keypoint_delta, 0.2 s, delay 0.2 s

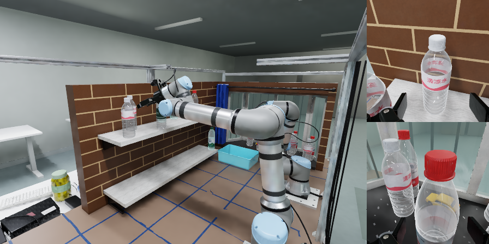R 795 599 1870, 21 42 88, 97 0 -23, 87. L -239 157 1099, -84 42 35, 39 0 92, 88. Camera 774, 0 22 97, 100 0 0

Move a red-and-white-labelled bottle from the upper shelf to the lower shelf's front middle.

R478437407504500499496500500 L500500500
